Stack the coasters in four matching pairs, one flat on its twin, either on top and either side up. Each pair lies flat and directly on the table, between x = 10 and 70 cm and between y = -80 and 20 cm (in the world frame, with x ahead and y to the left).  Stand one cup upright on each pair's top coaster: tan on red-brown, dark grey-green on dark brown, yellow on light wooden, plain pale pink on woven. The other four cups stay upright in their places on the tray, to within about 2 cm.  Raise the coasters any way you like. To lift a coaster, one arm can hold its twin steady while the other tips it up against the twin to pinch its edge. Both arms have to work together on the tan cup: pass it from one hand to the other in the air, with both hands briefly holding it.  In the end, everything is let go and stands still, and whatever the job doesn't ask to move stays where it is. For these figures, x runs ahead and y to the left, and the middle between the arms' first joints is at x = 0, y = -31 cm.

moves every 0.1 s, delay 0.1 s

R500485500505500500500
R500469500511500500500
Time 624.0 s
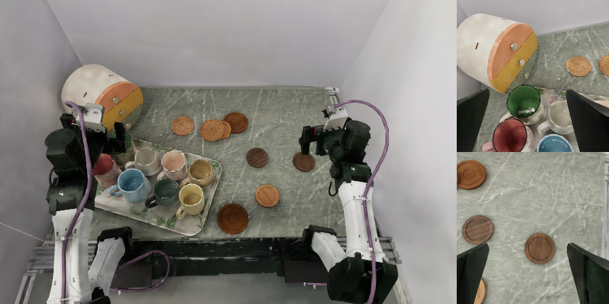C559 R575680372484540590598492521093 L417656362504515599598516493092

R505474504504499501492
R509481508497499501492
R513500513489498502484
R513520513483497503489
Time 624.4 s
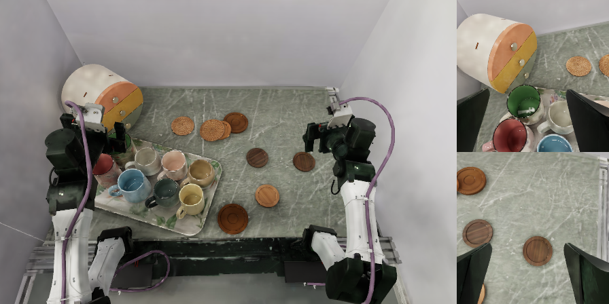C559 R578675374485540590598493519082 L417656362504515599598516493092

R509530508483496503492
R508530505483495502489
R508526507485495502489
R509521509487495502493
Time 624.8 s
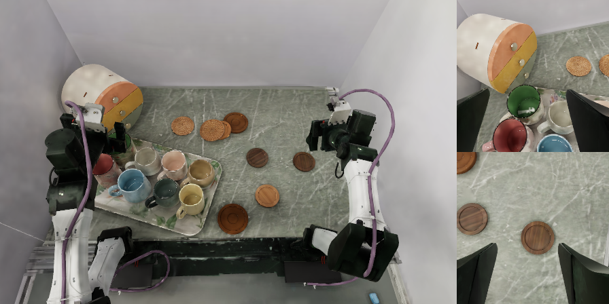C559 R582689376482559579598502521065 L417656362504515599598516493092

R510527510486495502489
R510529509485495502489
R510525510486495502492
R511527510485495502489
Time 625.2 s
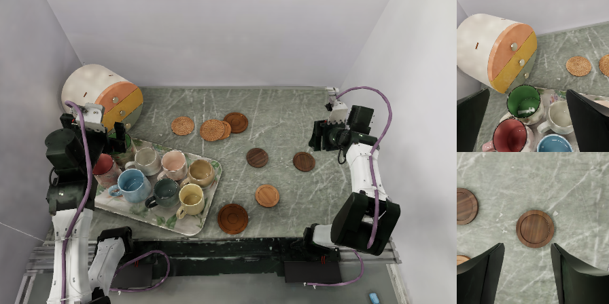C559 R586701379479572566597508522054 L417656362504515599598516493092

R511529509485495503490
R510529509486496503493
R510532508485496503489
R509529507487496503489
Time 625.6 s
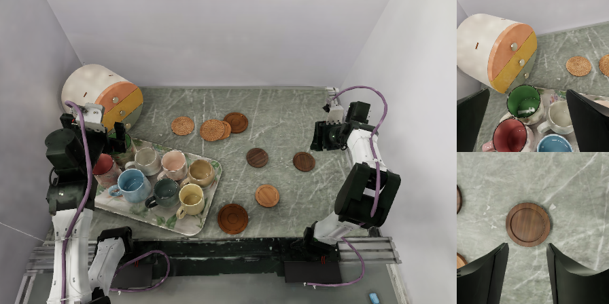C559 R589711381476581554597514522043 L417656362504515599598516493092

R509525508488496502493
R509521506490497502500
R506510503494497501500
R505507502496498500500
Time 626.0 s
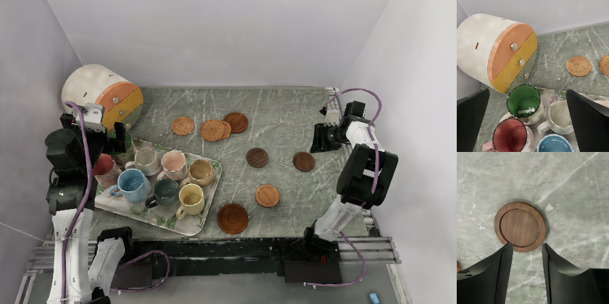C559 R591722383472587542596520522034 L417656362504515599598516493092

R504506501
R504507503498499500500
R505508503
R505508504498499499500
